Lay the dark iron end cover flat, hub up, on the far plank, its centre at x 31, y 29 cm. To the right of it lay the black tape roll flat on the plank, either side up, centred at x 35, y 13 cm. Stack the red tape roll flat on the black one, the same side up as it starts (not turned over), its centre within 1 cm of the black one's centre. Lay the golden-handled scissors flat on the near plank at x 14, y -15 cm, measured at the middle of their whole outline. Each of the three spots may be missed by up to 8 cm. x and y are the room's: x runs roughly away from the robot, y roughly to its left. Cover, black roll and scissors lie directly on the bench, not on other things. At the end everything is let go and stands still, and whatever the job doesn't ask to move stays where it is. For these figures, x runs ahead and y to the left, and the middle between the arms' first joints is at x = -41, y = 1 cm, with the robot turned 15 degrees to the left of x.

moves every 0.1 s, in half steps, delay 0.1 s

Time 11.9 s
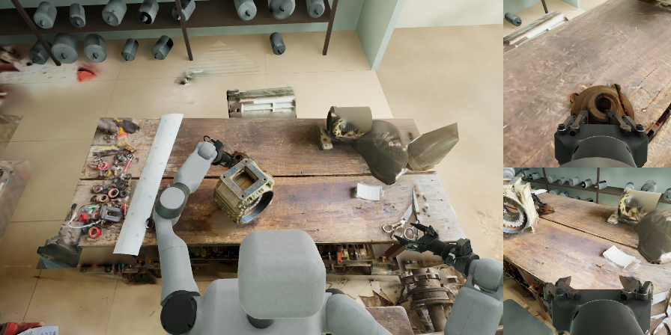C557 R639776350458560568585499553090e622751224 L473821465542579544572500430033e421733352

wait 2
L498500500500500500531
L498500500500500500531
L498504498500498500526
L497514492498500500509
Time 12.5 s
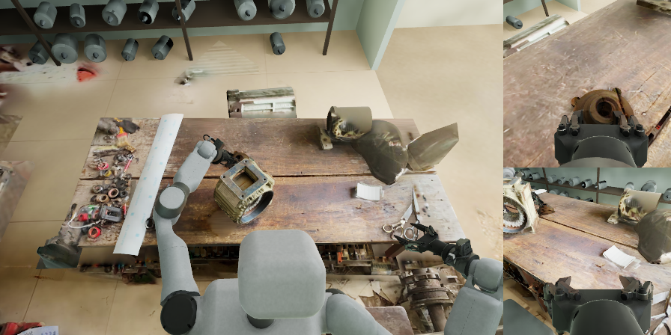C557 R639776350458560568585499553090e622751224 L473819467543578546572501431057e421732352

L496514491
L493508497
L485480484e475464495
L473458473e448442485
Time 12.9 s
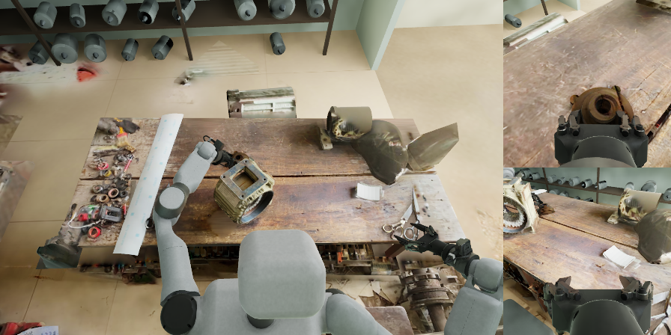C557 R639776350458560568585499553090e622751224 L473820465543578545572500431062e419731351

L442432472500490502500
L431426468500480500500
L423426469500474500500
L424430473500472498500
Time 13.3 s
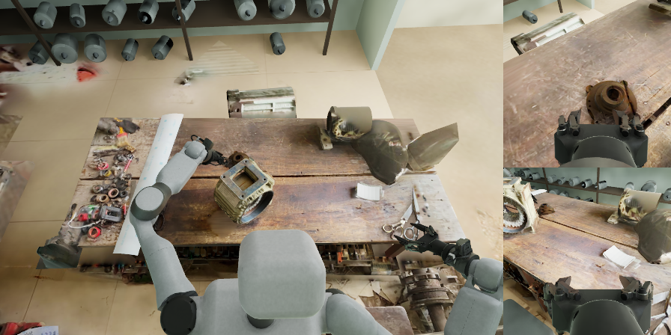C557 R639776350458560568585499553090e622751224 L458808460536579550580501440062e404720345

L422432476502470498500e440444452
L414432477502468498500e450438452
L410432478500468502500
L409436478500468500500
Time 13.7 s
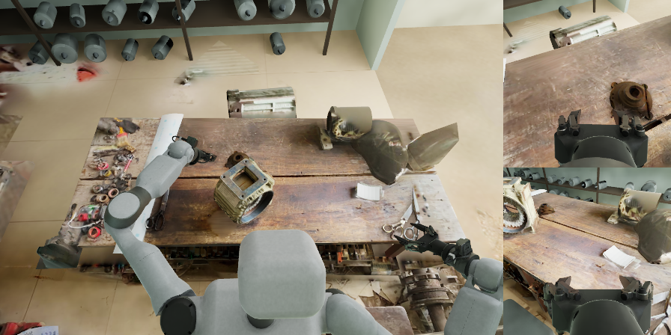C557 R639776350458560568585499553090e622751224 L439794456523579557592500461062e392709335

L415434479500468498500
L411432480500468500500e476448456
L426436483502472500500e487440464
L426444485502474502500
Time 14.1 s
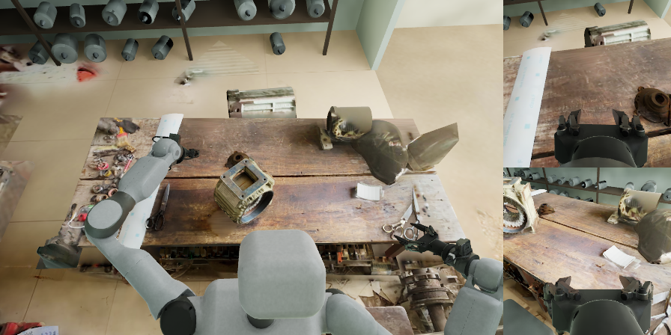C557 R639776350458560568585499553090e622751224 L420781451509579561599500485062e384703326

L460472491500486500500
L491490498
hold
hold
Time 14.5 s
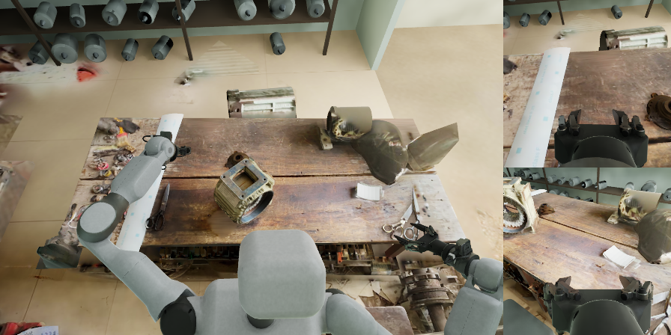C557 R639776350458560568585499553090e622751224 L413776450503579562600500494062e383699323

hold
L493500507502498500500e498504500
L464504527508486499500e497520505
L419512546514466497500e494540509
L373528548513450494500e490558510
L332544535513436494500e490572510
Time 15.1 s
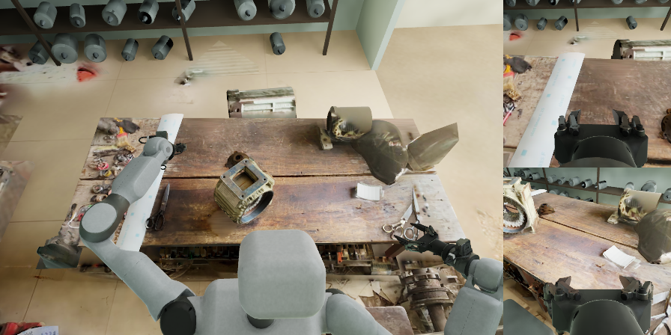C557 R639776350458560568585499553090e622751224 L402777457494574567599499510062e382704324

L292564506511422494500e487580505
L271588461503414493500e487584498
L266606413497410492500e487584494
L283616371492410491500e488578488
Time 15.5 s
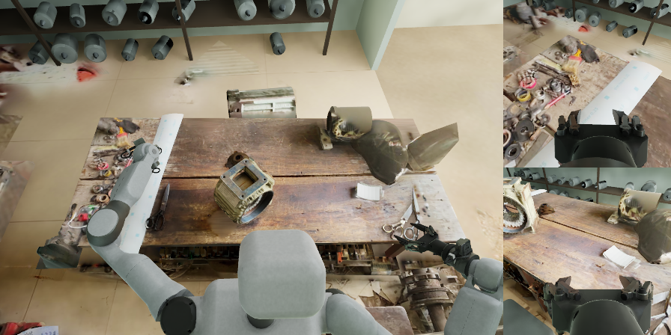C557 R639776350458560568585499553090e622751224 L359791454460572557578493563062e380720325

L312618344486414492500e489570484
L355604342485426495500e493560485
L404578367487444494500e493544485
L445548415491466496500e496526489
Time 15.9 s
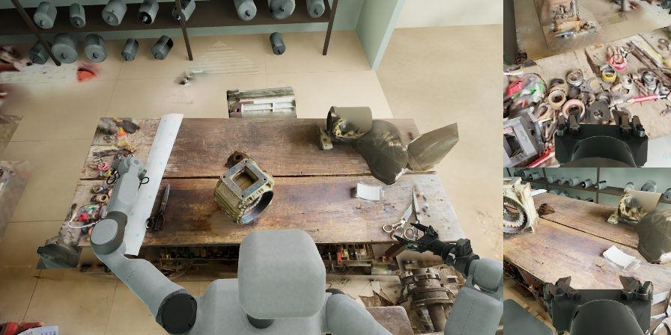C557 R639776350458560568585499553090e622751224 L325813424440577520530499595062e378733322

L478518468498488498500e497510496
L495504495
hold
hold
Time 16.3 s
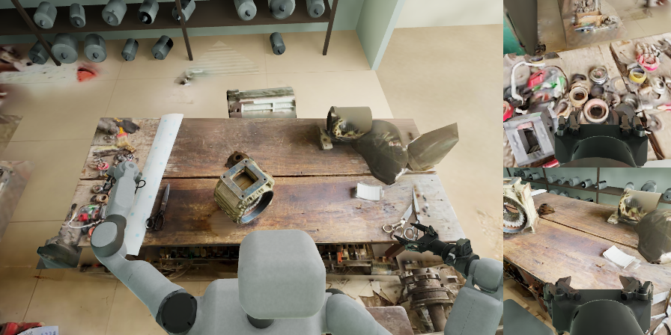C557 R639776350458560568585499553090e622751224 L320817417439579513521501598062e378735321

hold
L498504498
L496508499
L496510499
L498510500
L498510500e506490509
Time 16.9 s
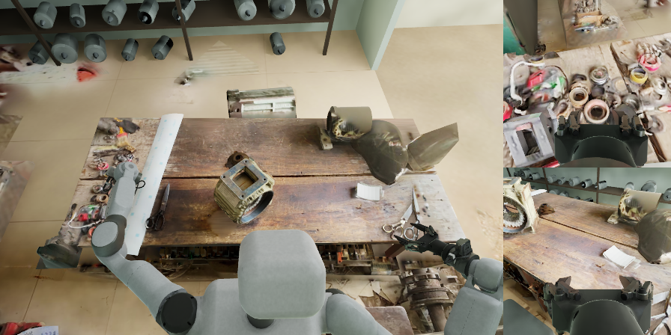C557 R639776350458560568585499553090e622751224 L319818417439578513521500598062e378736321

L498512498e506488509
L492504499
L494506501
L496508503
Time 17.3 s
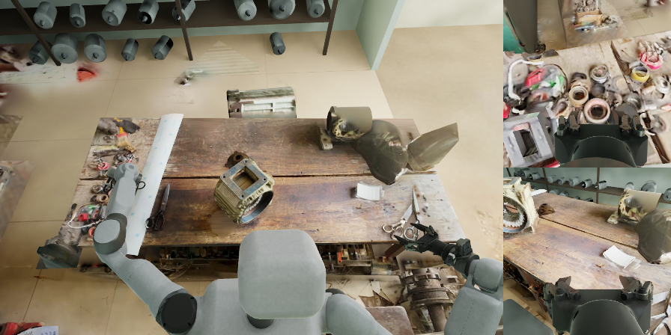C557 R639776350458560568585499553090e622751224 L319820417439579513521500598062e379735322

L498512500
L498510498
L498510498
L498510500
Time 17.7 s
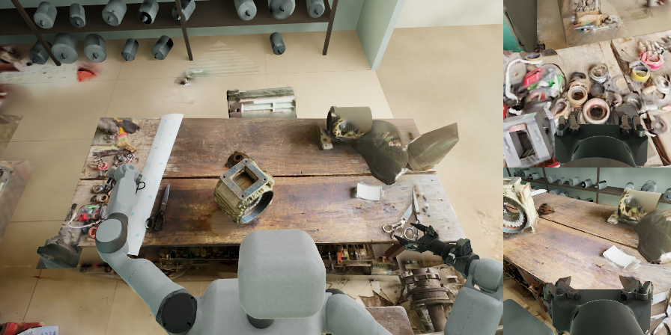C557 R639776350458560568585499553090e622751224 L318821417439578513521500598062e379735323

L500508500
L500504500
hold
hold
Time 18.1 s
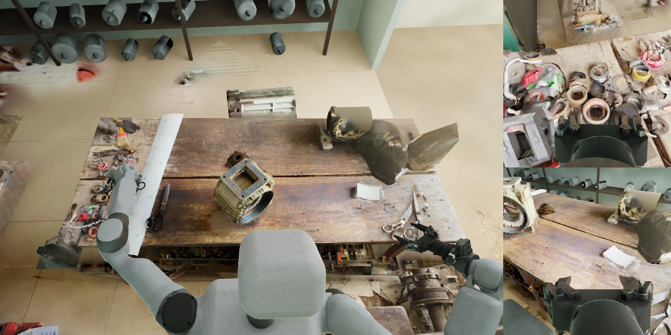C557 R639776350458560568585499553090e622751224 L318822417439578513521500598062e380736324

hold
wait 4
L500502500500500500460
L500502500500500500460
L499502496500498500460
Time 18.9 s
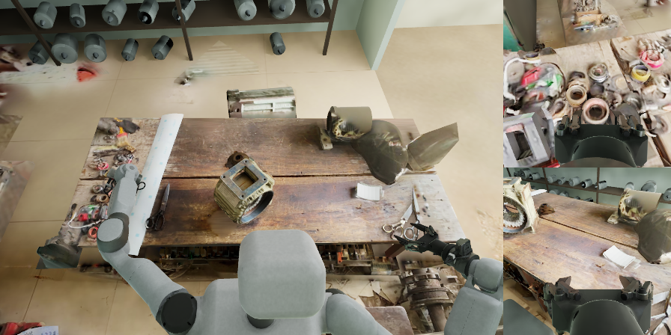C557 R639776350458560568585499553090e622751224 L318822418439578513521500598048e380736324

L499502496500500500460
L500502498500500500460
L500502498500500500460
L504472499
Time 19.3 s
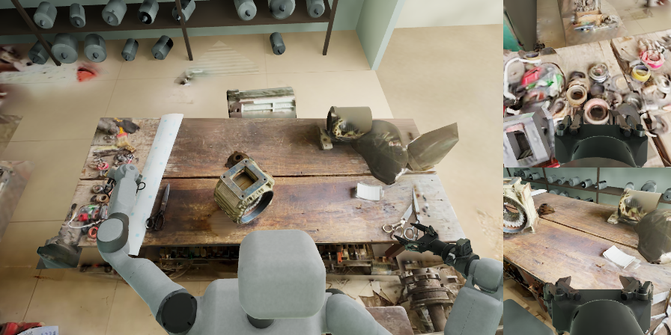C557 R639776350458560568585499553090e622751224 L318822418439578513521500598045e379735323

L508442499
L537412511
L564404517
L576414525
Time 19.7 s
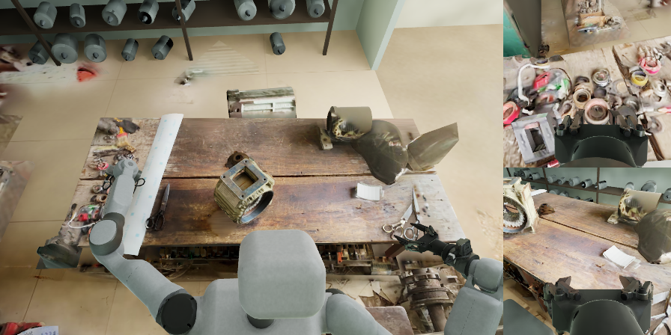C557 R639776350458560568585499553090e622751224 L322811416439579511519502598045e377731321

L567426520
L534456510
L510480508
L496494503
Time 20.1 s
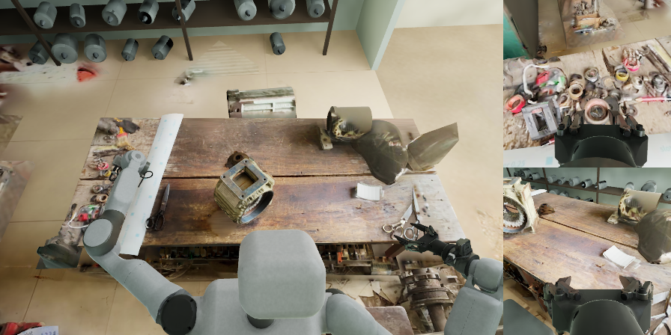C557 R639776350458560568585499553090e622751224 L333800419440579512521501598045e376727320

L496494503
L498494502
L498494502
L498494502
L498494502
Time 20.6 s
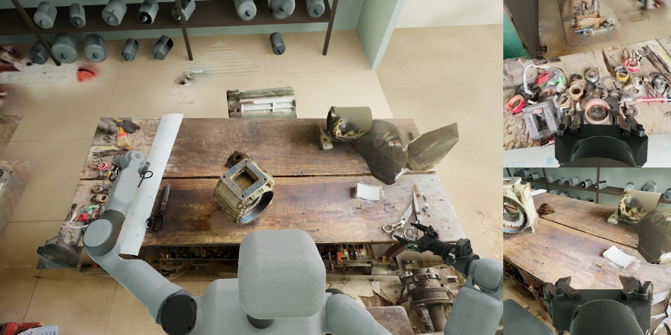C557 R639776350458560568585499553090e622751224 L333800419439579512521501598045e376727320

L498496502
hold
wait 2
L524494520500508500490e505498507
L595476574504528501490e519492525
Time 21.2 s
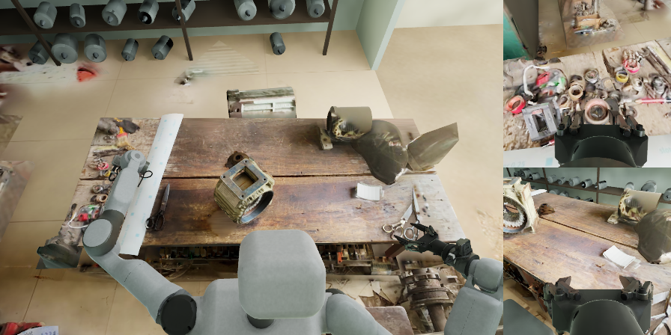C557 R639776350458560568585499553090e622751224 L333799419439578513521500598045e377726321

L701450640509558502490e537484546
L811420676513586506490e555476565
L713446605509556504490e536482540
L758434584511564506490e545478543
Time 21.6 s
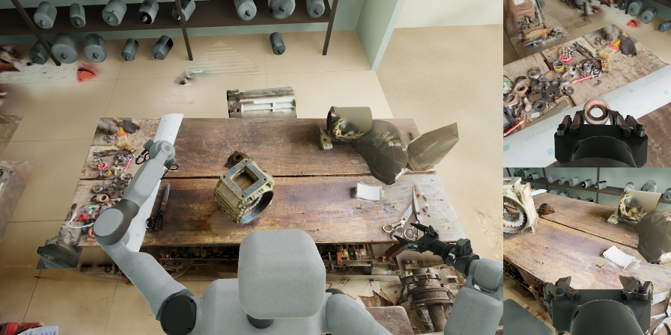C557 R639776350458560568585499553090e622751224 L375788446448575542559495581045e384723330

L872402577517594513490e565466557
L813424554511574506490e558472548
L815424497512574508490e559468542
L876408444518596519490e575458545
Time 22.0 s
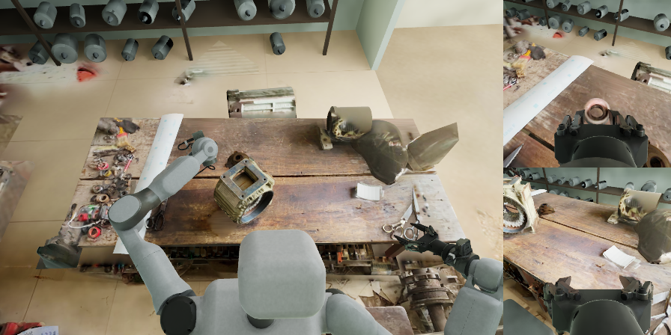C557 R639776350458560568585499553090e622751224 L434772458473567569591495540045e396717339

L815430444512576512490e566468539
L764448398512568512490e558470528
L782448354516582519490e568462526
L731464374510564512490e559470524
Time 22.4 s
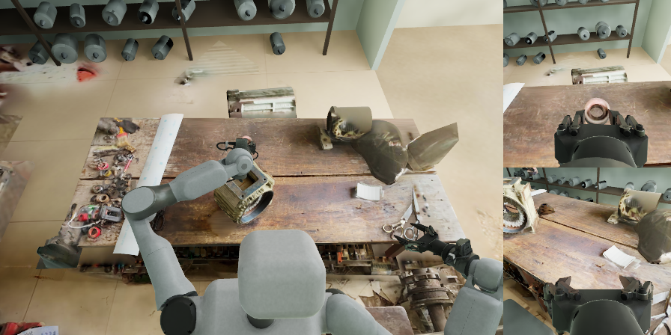C557 R639776350458560568585499553090e622751224 L498757443511557581599504484045e407711346

L655480382510546510490e545478514
L641484374511548514490e545478512
L630492378506544511490e543480512
L540498454503514504490e515492503
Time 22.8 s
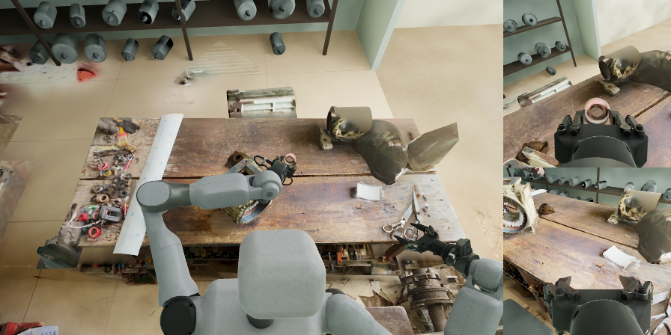C557 R639776350458560568585499553090e622751224 L536752417537554576584515448045e419705350

L505502493
hold
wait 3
L512534488496506503490e507506503
L540618454485518507490e525520512
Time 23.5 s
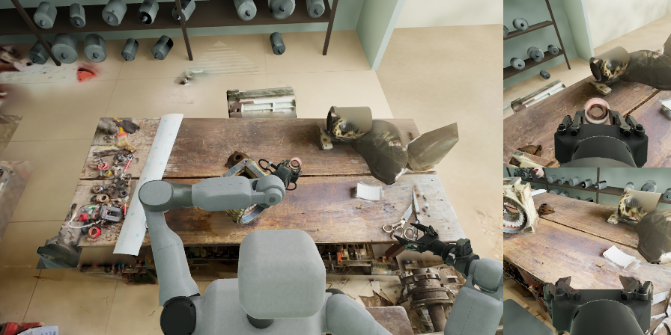C557 R639776350458560568585499553090e622751224 L539753413540553575582516445045e422705351

L566714404470532512490e547540522
L567774357462542517490e560556526
L546770333462544517490e563560523
L522726335464538515490e554552516
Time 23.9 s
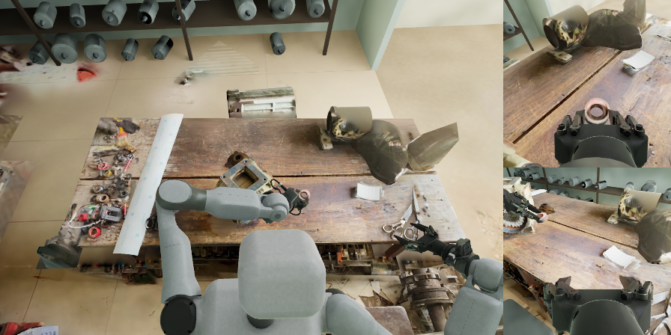C557 R639776350458560568585499553090e622751224 L552796391551570550564508424045e430712354

L504640389477524508490e534534508
L498554458492510503490e513514502
L497510494
hold
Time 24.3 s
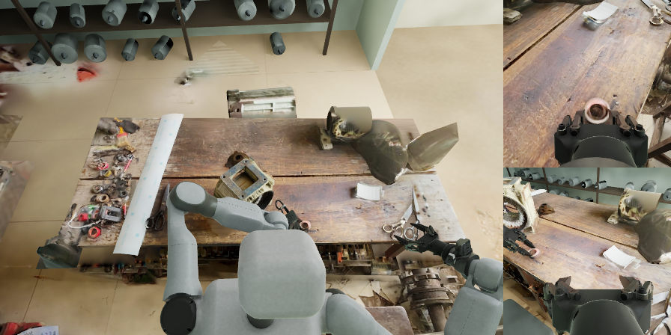C557 R639776350458560568585499553090e622751224 L554820372553578532552501414045e437718356

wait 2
L500504500
L500508500
L500512498e488536500
L500512498e484544499
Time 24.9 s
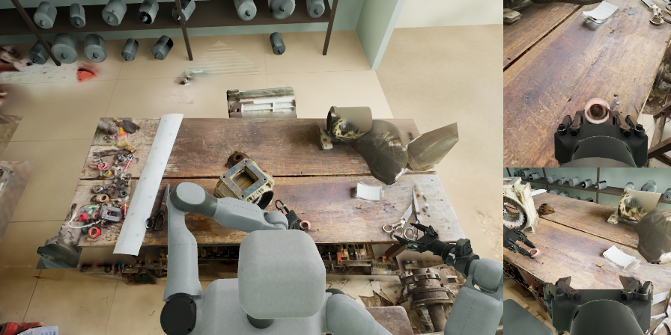C557 R639776350458560568585499553090e622751224 L554821372553578533551501414045e436719356

L500512498
L500506500
hold
Le496512499
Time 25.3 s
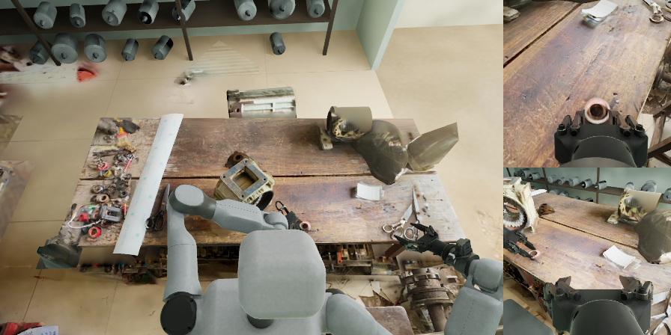C557 R639776350458560568585499553090e622751224 L554822372553578532551501414045e435724356

Le496512499
hold
hold
hold
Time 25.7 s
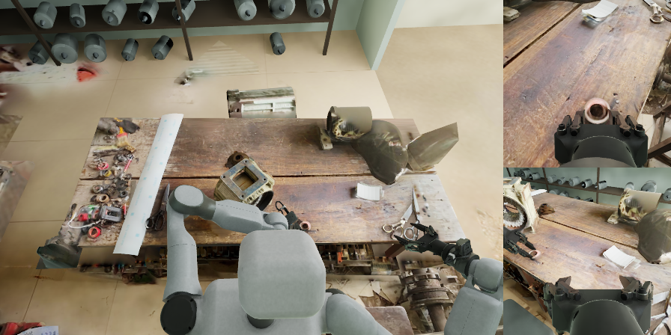C557 R639776350458560568585499553090e622751224 L554822372553578532551501414045e434725356

L498502500498500500516
L500502500498500500516
L500500500500498500513
hold
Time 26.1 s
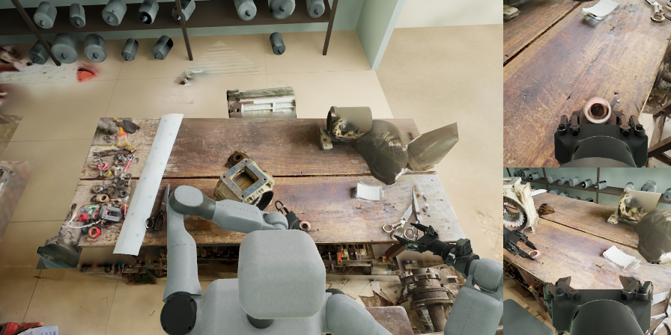C557 R639776350458560568585499553090e622751224 L553823372553579532552501415057e434725356

L501472494
L495446493
L484412499
L477396496504498497500
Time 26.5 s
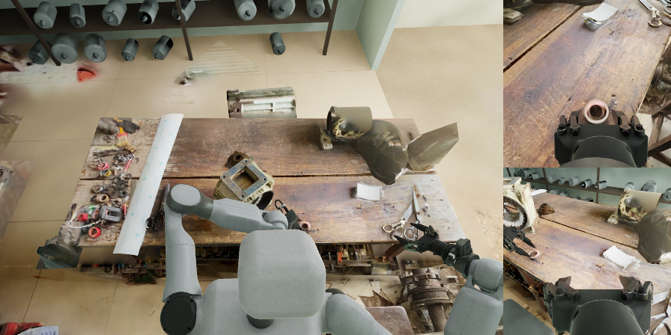C557 R639776350458560568585499553090e622751224 L552816371553579532552500415059e431722355

L467390498509496492500e439448481
L458396494510494490500
L452398493510494488500
L453398490510494488500
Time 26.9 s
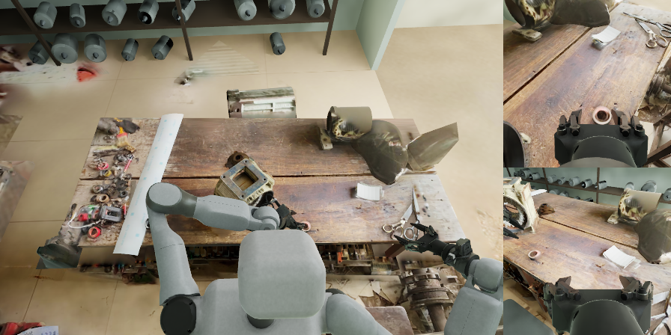C557 R639776350458560568585499553090e622751224 L544794371555574538556501417059e419711351

L450398495510492488500e433442457
L452398493510494488500e434442451
L447402498510494490500
L443404498510492490500
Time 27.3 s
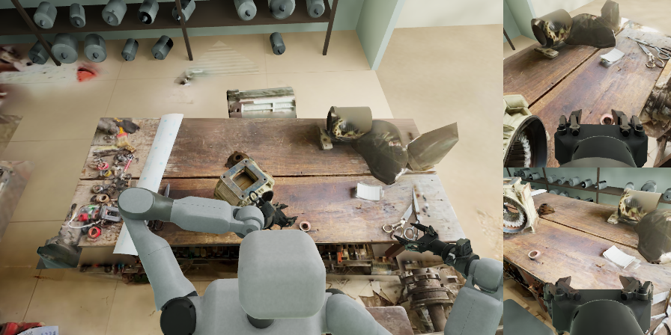C557 R639776350458560568585499553090e622751224 L534774370559567546560501420059e404702341

L437408501510492490500
L433410502512494490500
L428416505510492490500
L426420508510492490500e423492404
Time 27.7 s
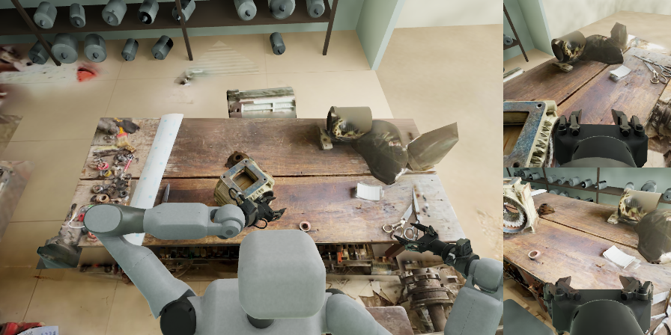C557 R639776350458560568585499553090e622751224 L520756371561559553565502424059e387699326

L421422511512492488500e424500396
L415428514510492490500
L411434514510492490500
L412434518512492488500
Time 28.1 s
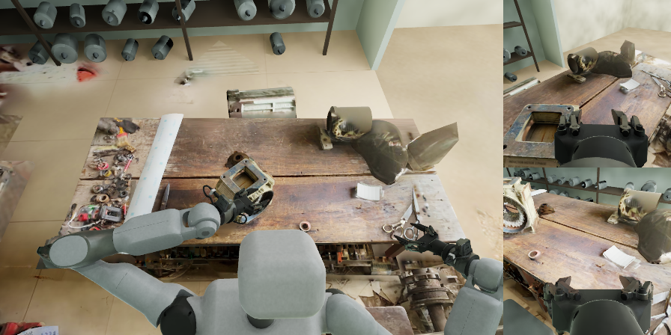C557 R639776350458560568585499553090e622751224 L503741373562550560569502427059e372701306

L410436519510490488500
L410436519510490490500e466544403
L420440519510492490500e477538419
L428450517509492492500
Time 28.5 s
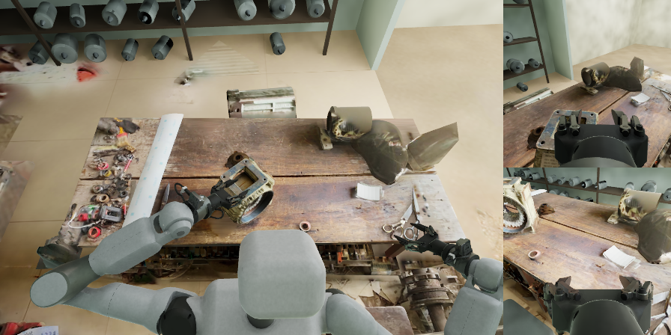C557 R639776350458560568585499553090e622751224 L485728376563541567573501431059e362711286

L459472512503494495500
L489488506
hold
hold
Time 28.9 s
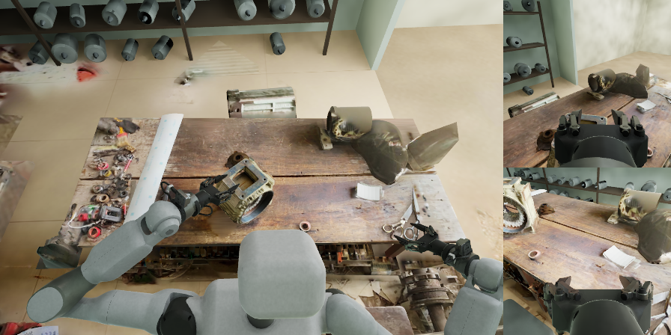C557 R639776350458560568585499553090e622751224 L478724378562538569575500434059e361716279

hold
L498496500
hold
hold
hold
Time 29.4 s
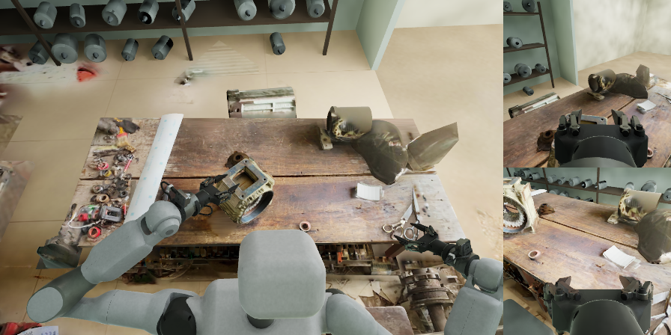C557 R639776350458560568585499553090e622751224 L478723378562537569575500434059e361716279

hold
L483502517500496498500e499504496
L432510559495480493500e498514488
L358532612487458486500e496528476
L281568644478440482500e496538466
L207620644472426483500e496544456
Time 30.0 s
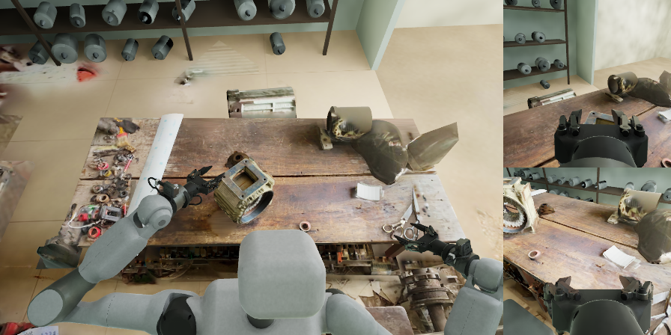C557 R639776350458560568585499553090e622751224 L458727394549538579586491451059e360719276

L305586581482452491500e498526470
L275622550476446492500e500526465
L171688524466424492500e503534449
L250650504475444495500e502526457
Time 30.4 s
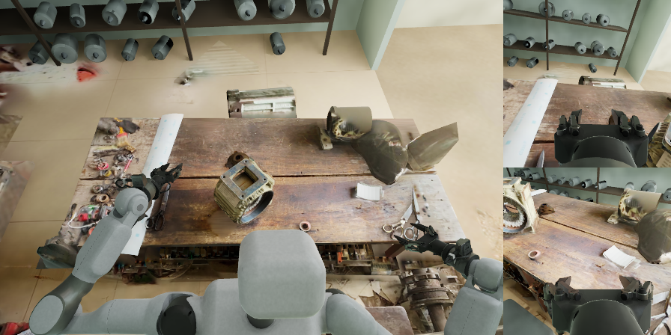C557 R639776350458560568585499553090e622751224 L406751411515550585598479495059e360726268

L259660453473446499500e505522458
L193708392462432505500e507526448
L270662402470448504500e506520458
L315638380472456503500e506512466
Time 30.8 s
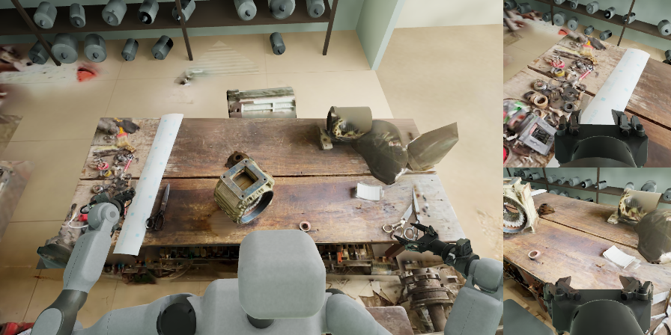C557 R639776350458560568585499553090e622751224 L349788398479567571589484542059e361732258

L295646339469452506500e507510462
L349614367476464504500e508510466
L402572398483476505500e504506479
L429548426487482505500e504502487
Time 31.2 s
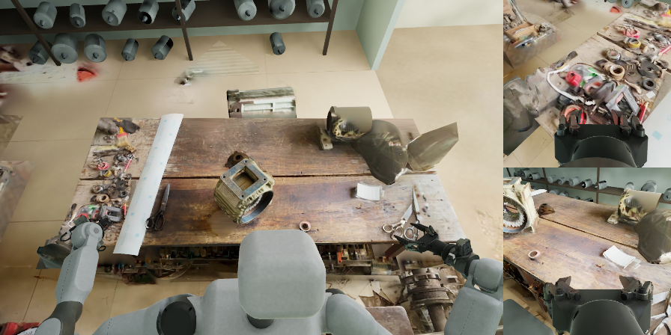C557 R639776350458560568585499553090e622751224 L317811374460577551575495566059e362734251

L451544436488486502500e502502489
L491512483
hold
hold
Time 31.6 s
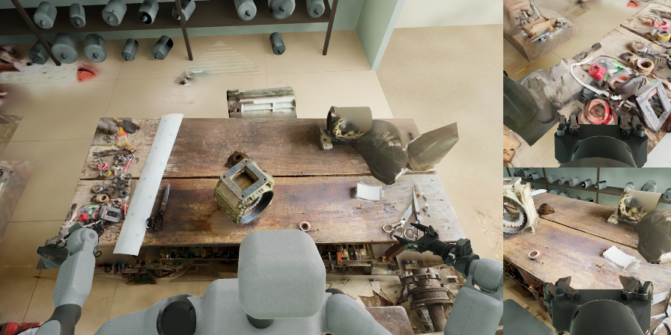C557 R639776350458560568585499553090e622751224 L309816365456578543570500571059e363734250

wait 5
L500504502
L499508504
L498510502
L496510501
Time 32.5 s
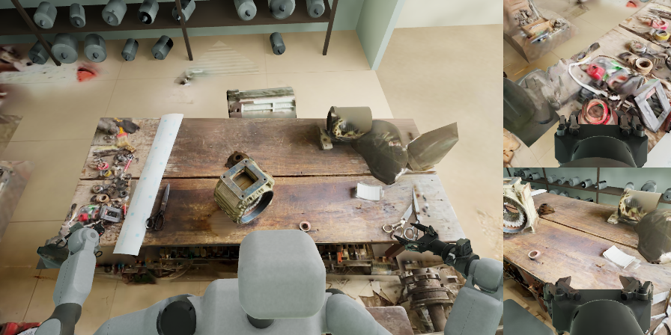C557 R639776350458560568585499553090e622751224 L310817366456578544570500571059e362734250

L496510501
L498510500
L498512500
L498512500e496484511
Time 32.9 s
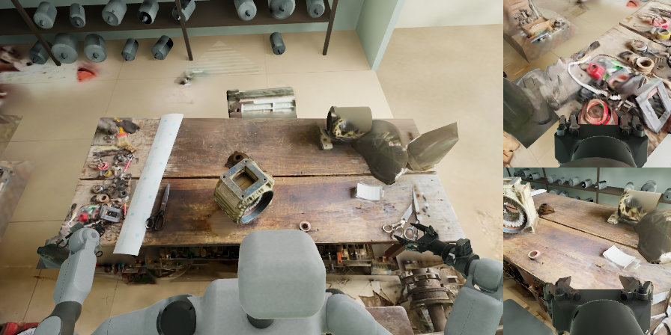C557 R639776350458560568585499553090e622751224 L309819366456578544570500571059e362733252

L496510501e496484511
L496508501
L496508501
L496510501
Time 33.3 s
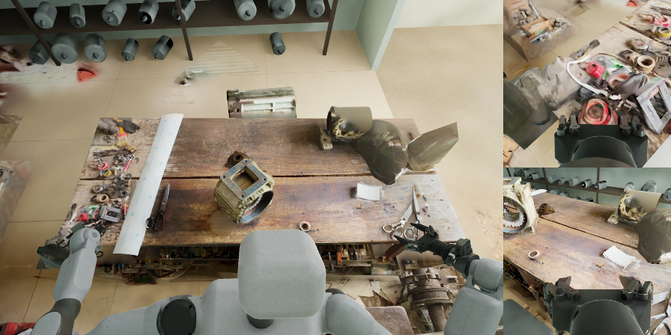C557 R639776350458560568585499553090e622751224 L309820367456578544570500571059e361731253

L496512501
L498510500
L498506498
L500500500
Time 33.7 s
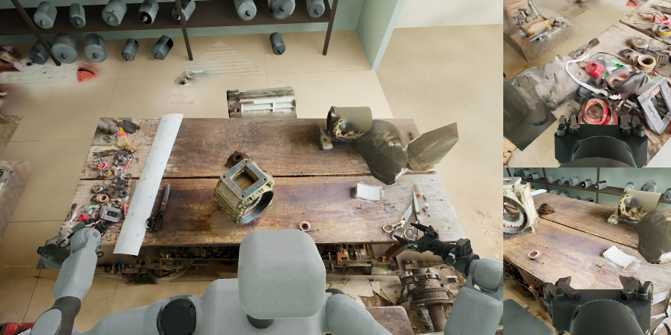C557 R639776350458560568585499553090e622751224 L309822368456578544570500571059e361730255

hold
L500498498
hold
hold
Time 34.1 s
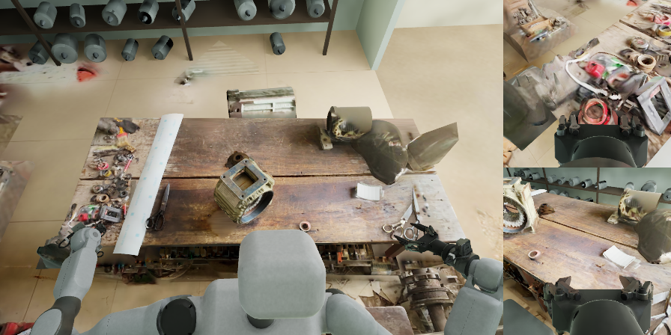C557 R639776350458560568585499553090e622751224 L309822368456578544570500571059e361730255

hold
hold
hold
hold
L500500500500500500460
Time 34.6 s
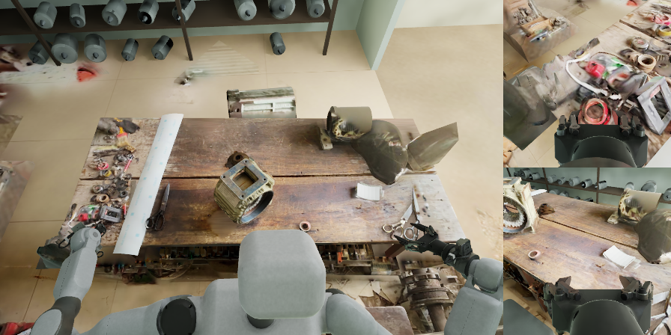C557 R639776350458560568585499553090e622751224 L309822367456579543570500571059e361730255

L500498500500500500460
L500498500500500500460
L504498501500502500460
L504498501500502500460
